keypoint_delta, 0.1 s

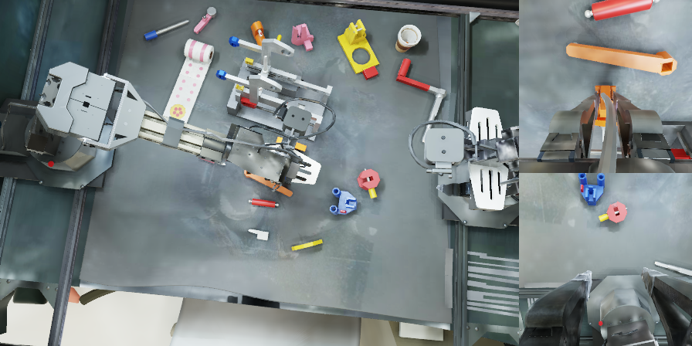R 317 675 131, -25 97 1, 7 1 100, 50. L 57 883 186, 11 96 26, -95 2 32, 12. Camera 919, 1 98 19, 100 -1 0

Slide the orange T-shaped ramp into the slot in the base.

R500500500500500496501501505 L498506503509499498486500505
